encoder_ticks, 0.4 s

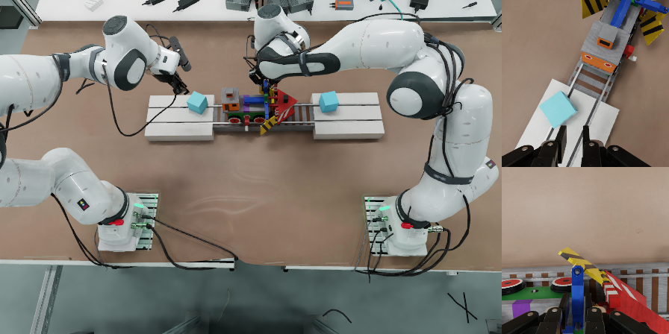R joints 33 34 17 -89 -11 121 54, 472 -18 171, -2 0 -100, -2 -100 0, 21. L joints -46 -22 19 -151 -5 143 39, 398 280 264, 14 -28 -95, -90 -43 0, 21. Camera -248 14 1157, 36 2 -93, 1 -100 -2
2419,2431,2245,1030,1926,3424,2665,21,1521,1796,2266,335,1988,3680,2490,21

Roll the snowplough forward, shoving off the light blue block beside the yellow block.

2416,2413,2250,1046,1933,3390,2660,46,1521,1796,2266,335,1988,3680,2490,21
